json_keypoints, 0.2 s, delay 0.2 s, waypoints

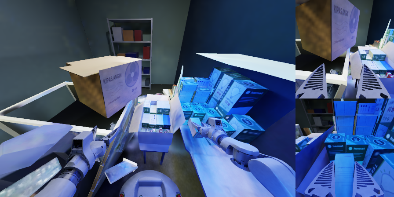R 479 -363 172, 85 -4 -52, -5 -100 -1, 66. L 350 259 286, 94 0 -35, -1 -100 -2, 119. Base. Camera 51 25 716, 81 0 -58, 0 -100 0
{"right": {"points": [376.6, -358.2, 234.4, 481.1, -319.9, 172.1, 476.5, -405.8, 171.1]}, "left": {"points": [237.7, 258.9, 327.2, 349.8, 189.4, 284.3, 350.8, 328.4, 287.1]}, "base": [0.0, 0.0, 0.000]}

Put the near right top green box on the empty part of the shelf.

{"right": {"points": [379.6, -352.6, 173.3, 483.4, -321.5, 107.0, 474.2, -404.3, 106.2]}, "left": {"points": [238.0, 258.9, 327.1, 350.0, 189.4, 284.2, 351.0, 328.5, 286.9]}, "base": [-0.1, 0.0, 0.000]}
